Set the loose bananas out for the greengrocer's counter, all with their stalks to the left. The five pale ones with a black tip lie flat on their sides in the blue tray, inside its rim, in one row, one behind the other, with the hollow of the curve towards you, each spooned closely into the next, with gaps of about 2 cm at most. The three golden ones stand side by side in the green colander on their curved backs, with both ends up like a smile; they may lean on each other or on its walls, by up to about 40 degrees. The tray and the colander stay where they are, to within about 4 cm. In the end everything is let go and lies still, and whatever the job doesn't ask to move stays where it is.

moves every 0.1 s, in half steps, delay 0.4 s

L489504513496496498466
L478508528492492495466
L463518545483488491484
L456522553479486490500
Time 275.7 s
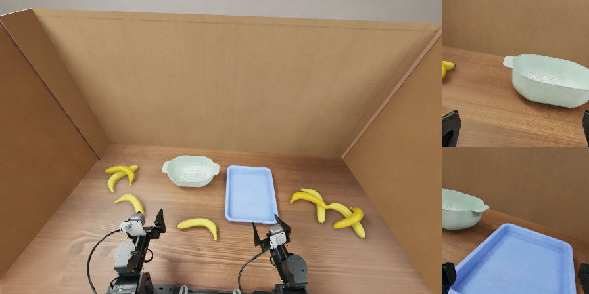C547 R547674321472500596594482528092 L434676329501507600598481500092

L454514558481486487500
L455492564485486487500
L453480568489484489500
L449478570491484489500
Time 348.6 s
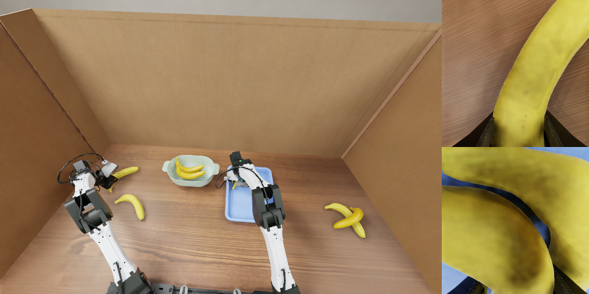C547 R542721392531590530515464592042 L353721395509580560591517463033

R497436508508500503500 L533386486506506506490
R496434506508500503500 L543374487509508507490
R496438506508500503500 L541394489506508506490
R502430506512504505500 L556414492504510504490
R508426503514508505500 L568432491502512502490
R512420497514512505500 L583434490502514502490
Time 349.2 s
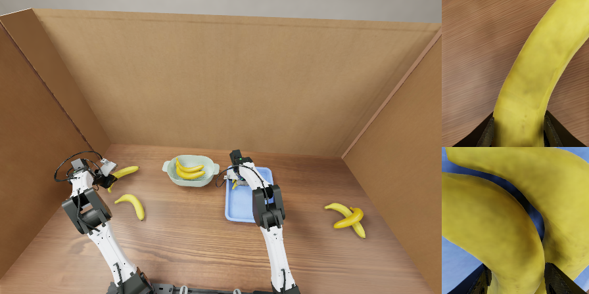C547 R543718392532591528515466593042 L357711392511580559591516462033

R510428497512510505500 L564438493504512504490
R525438490515518507500 L566436497504514504490
R539444483517524507500 L570440497504514504490
R550448474519530507500 L582446496502516502490
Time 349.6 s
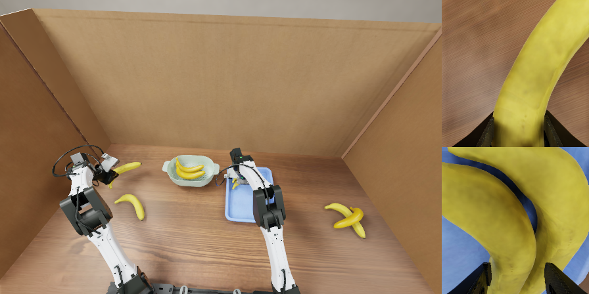C547 R543713392532590529518464592042 L366703391513580558589515458033

R560454469519534507516 L592446499504518504490
R562464465519534509516 L592446501504518504490
R559470463517534509509 L586450500504516504490
R561474461515534507500 L584452500504516504490
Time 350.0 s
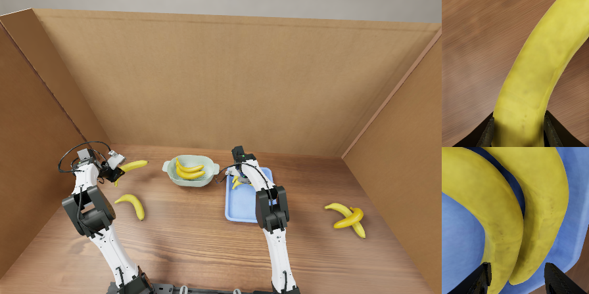C547 R546707390532589532527459587042 L377698392517580557586516452033

R559474462517536507500 L586456498504518502490
R555476464517534507500 L582458496504516502490
R557474462517534509500 L584460494502516502490
R559474462519534509500 L588460493502516502490
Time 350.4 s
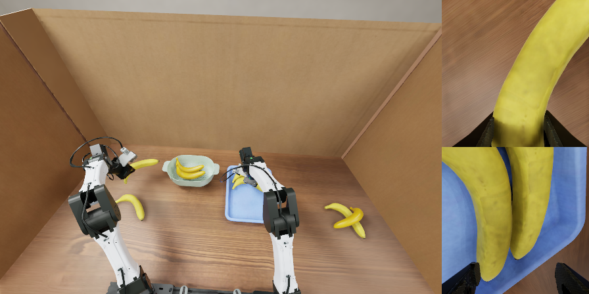C547 R555705386535588533543454578058 L391693393522580556581517444033

R557474462517532507500 L584460494504516502490
R557474462517532507500 L586460492504516502490
R557478460519534507500 L587462489502516502490
R555478460517532507500 L583464490502516502490
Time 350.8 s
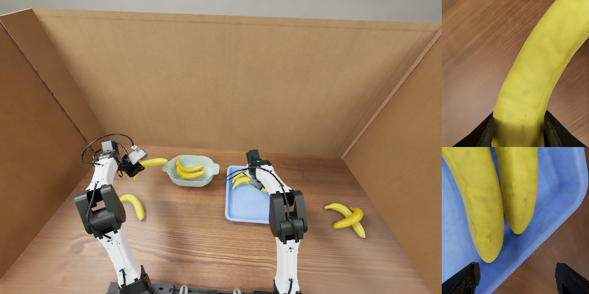C547 R563704382537587533556450566058 L405691395527580554575517437033

R557480458517534507500 L585464488502516500490
R559480460519534507500 L585466486502516500490
R555482460519532507500 L581468486502514500490
R557482458517534507500 L585468484504516500490
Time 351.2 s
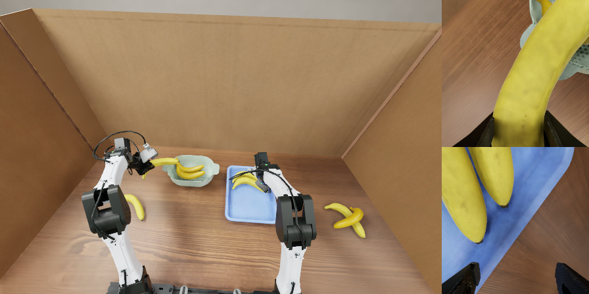C547 R571702377540585533568448552058 L419688395531580551568518429033

R557482458517534507500 L585468482504516500490
R553482460517532507500 L581468482504516500490
R555482458519532507500 L583468484504516502490
R555484458519534507500 L583468482504516502490
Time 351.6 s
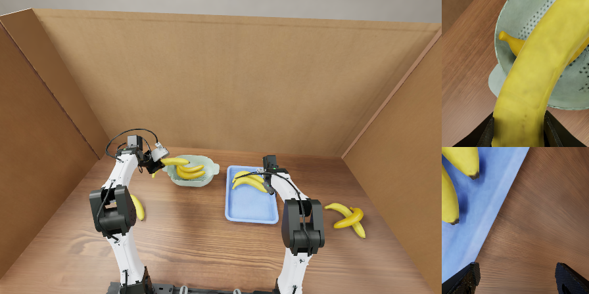C547 R580701373543584533577447536058 L433686395536580548561518423033

R553486458517532507500 L579468482504514500490
R553486458517532507500 L581466480504514500490
R553488456519534507500 L581466480504516500490
R549488456519532507500 L579464480504516500490
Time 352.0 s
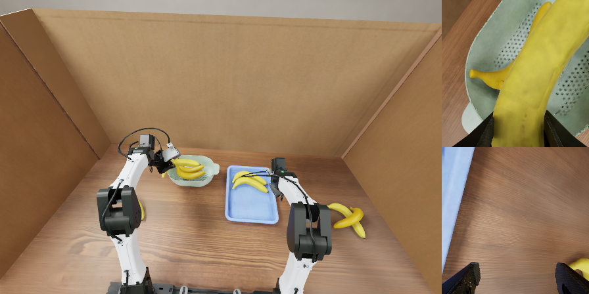C547 R589700368546583532583447518058 L447686395541580544553519417033

R551488456519532509500 L581462482506516500490
R551488456517532509500 L581460486508516499490
R549488458517532509500 L577458488510514499490
R545490461519532509500 L579460488510514499490
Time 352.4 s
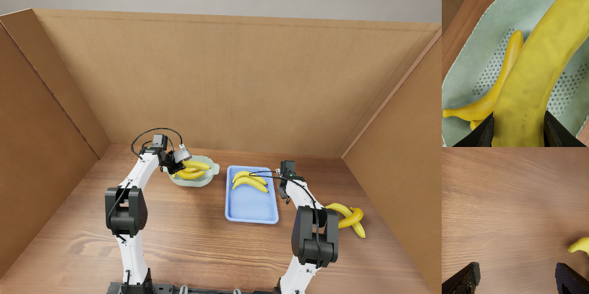C547 R597699364548582531586449500058 L461686392545581539544517412033

R545492459519532509500 L581464488508514499490
R543492459519530509500 L578464492508514497490
R545492459519530509500 L579470490508514497490
R543492459519530511500 L579484488504514498490
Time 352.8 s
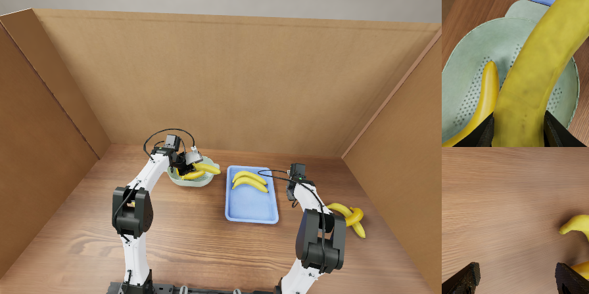C547 R606698359551581528586452481058 L474685389548581534536518408033

R541492461519528511500 L577494486502514500490
R541492461521530510500 L581500488502516500490
R541492459521530508500 L581504486502514500490
R539494461519528509500 L577504486502514500490
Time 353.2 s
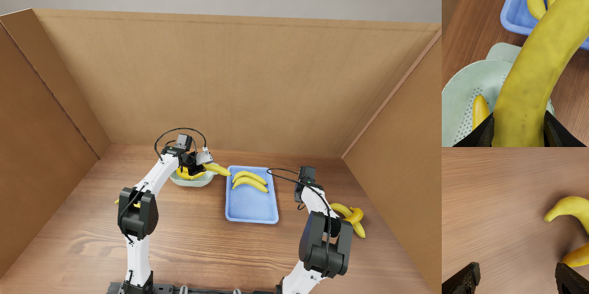C547 R615698354554581525582457463058 L488682386552579532527521406033

R539494459519528509500 L579506488502514500490
R541494461519530511500 L582504492502514498490
R539494461519528509500 L577506490502512498490
R541492463521530508500 L579514490502512500490
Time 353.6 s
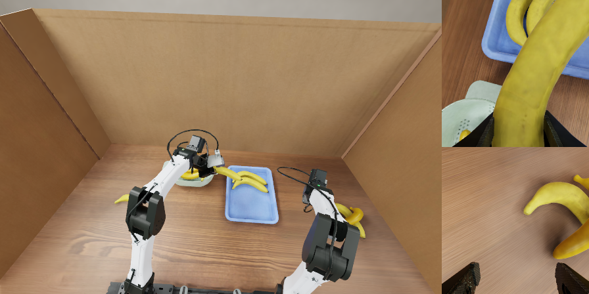C547 R623697349555580523576463447058 L501683383554580527518521404033

R542492465521530508500 L579516490502512500490
R540492469521528508500 L576516494502510500490
R544490471523530508500 L574526497502510498490
R548488472523532508500 L572532501502508498490
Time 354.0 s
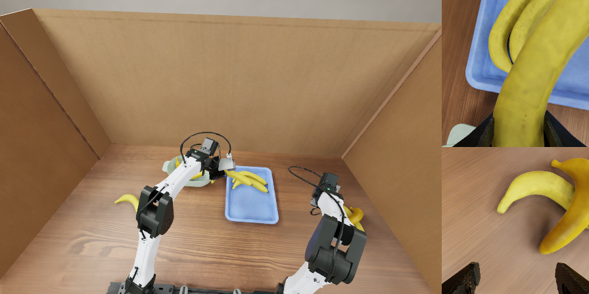C547 R631697343556581519567469433058 L514686380556579523510521403033

R550488476523530506500 L568534503502508498490
R551494482521528506500 L559540506
R545506485517524507500 L549538508502504500490
R539512489515520507500 L539534511
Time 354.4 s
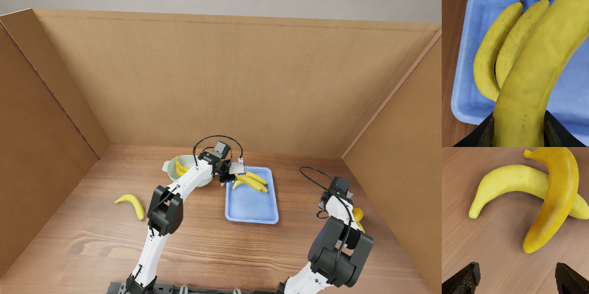C547 R639697337556581516556478420058 L527691379558579519503522402033

R533508492514516505500 L533528512504502498490
R530504496514512505500 L527522510
R520500501510508503500 L519510507
R516504505508504501500 L514510505
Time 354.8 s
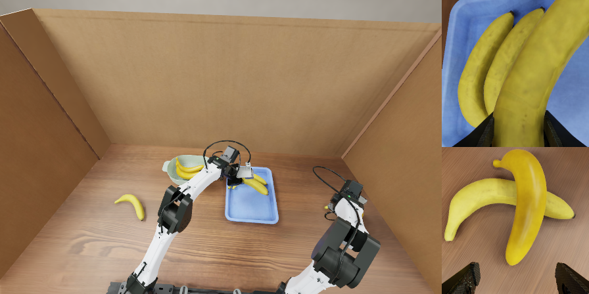C547 R646697333556582514544485411058 L535699379558580517500521402033

R515506507506502502500 L512510505
R516510505506502502500 L512512505
R518510503506504502500 L512516503
R520510503506504502500 L510524501
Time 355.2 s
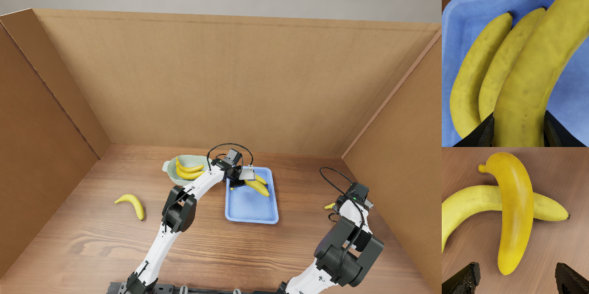C547 R650698332556582514539489408058 L537702380559579517499522402033

R518508503506502502500 L510528499
R516506503 L508524499
R510502503 L506518498
R508500505 L504514498
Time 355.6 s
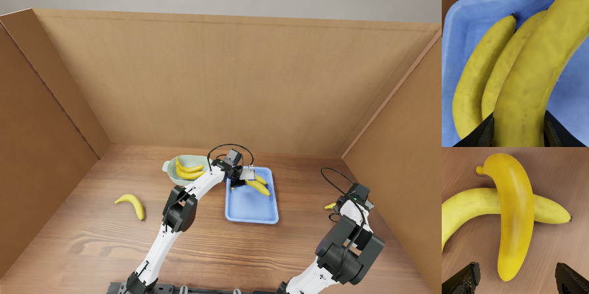C547 R652700332556582513537490408058 L538703381560578519499524403033

R506498506 L504512498
R506498506 L504512498
R506498506 L504510496
R506498506 L502508496
